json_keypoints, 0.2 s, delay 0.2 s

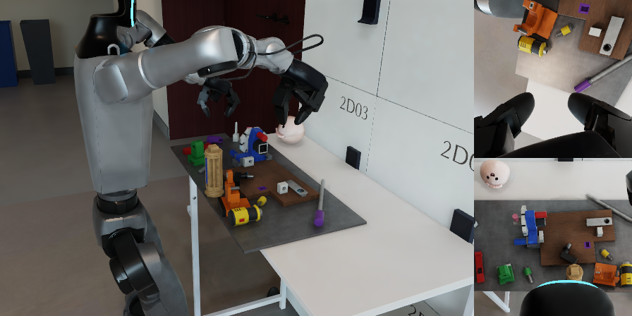R 331 -163 221, -23 -7 -97, 93 26 -24, 33, tips -16 63 128, -16 105 125, -50 44 59. L 319 262 109, -7 -15 -99, 100 -7 -6, 48, tips 12 54 125, 14 111 132, 46 41 54. Camera -90 -920 514, 34 85 -40, 93 -37 1
{"right": {"points": [358.7, -154.8, 337.9, 306.4, -169.9, 227.7, 356.2, -155.9, 215.0], "thumb": [-15.8, 63.3, 127.8], "index": [-16.3, 105.4, 125.1], "middle": [-50.2, 43.9, 58.5]}, "left": {"points": [327.1, 279.4, 227.1, 352.8, 259.4, 106.8, 285.2, 264.0, 110.7], "thumb": [12.2, 54.3, 124.9], "index": [13.6, 110.9, 131.7], "middle": [46.0, 40.5, 54.2]}}

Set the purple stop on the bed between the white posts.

{"right": {"points": [358.6, -154.8, 337.8, 303.0, -171.0, 228.5, 359.3, -155.2, 214.1], "thumb": [-15.8, 63.6, 127.8], "index": [-16.2, 104.7, 124.9], "middle": [-50.2, 43.9, 58.4]}, "left": {"points": [344.0, 321.7, 193.6, 363.2, 294.2, 71.5, 284.2, 290.5, 86.4], "thumb": [12.8, 52.2, 125.0], "index": [14.1, 113.1, 131.9]}}
